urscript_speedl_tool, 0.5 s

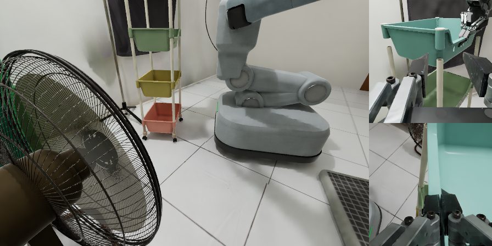R -60 -237 1017, -20 67 -71, -98 -18 10, 3. L 4 -291 773, -49 -2 87, 87 -1 49, 40. Camera 657, 0 50 87, 100 0 0

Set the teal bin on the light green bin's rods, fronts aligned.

speedl(in_tool([-0.020, -0.004, 0.019, 0.00, 0.00, 0.00]), a=5) # right
rq_move(255) # right
speedl(in_tool([0.000, 0.000, 0.000, 0.00, 0.00, 0.00]), a=5) # left
rq_move(154) # left
